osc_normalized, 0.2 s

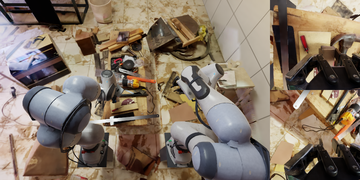R 331 -258 228, 17 44 -88, 69 59 43, 30. L 316 176 75, -3 0 -100, 97 23 -3, 36. Camera -164 11 1118, 48 0 -88, 0 -100 0

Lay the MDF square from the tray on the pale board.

[0.015, -0.081, 0.025, 0.017, -0.017, 0.007, 0.31, -0.024, -0.002, -0.069, -0.008, -0.003, -0.003, 1.00]
